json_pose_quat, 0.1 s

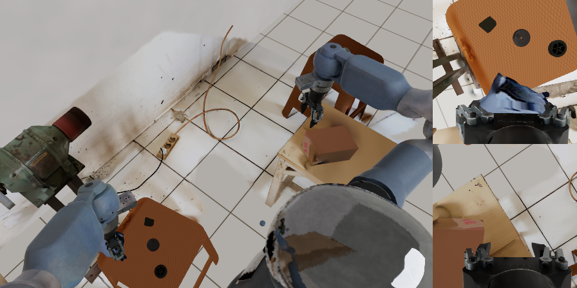R 269 -639 611, -1 0 -100, 83 -55 -1, 69. L 489 145 603, 5 16 -99, -97 26 -1, 88. Camera 80 151 1594, 33 -42 -84, -78 -62 0
{"right": {"position": [0.269, -0.639, 0.611], "rotation": [0.002, -0.881, -0.473, 0.003], "gripper": 0.069}, "left": {"position": [0.489, 0.145, 0.603], "rotation": [0.070, -0.606, 0.791, 0.048], "gripper": 0.088}}

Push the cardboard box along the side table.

{"right": {"position": [0.260, -0.652, 0.628], "rotation": [0.001, -0.883, -0.470, 0.000]}, "left": {"position": [0.487, 0.150, 0.591], "rotation": [0.066, -0.612, 0.786, 0.054], "gripper": 0.086}}
